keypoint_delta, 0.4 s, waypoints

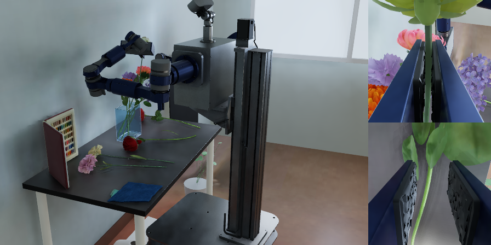R -140 763 2344, 3 96 -27, 38 24 89, 22. L -217 398 2116, 9 45 89, 99 4 -12, 3. Base. Camera 844, 0 34 94, 100 0 0

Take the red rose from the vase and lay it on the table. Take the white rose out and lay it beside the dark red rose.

R546483512495491483496499491 L529512468518523481528522485 B500500500
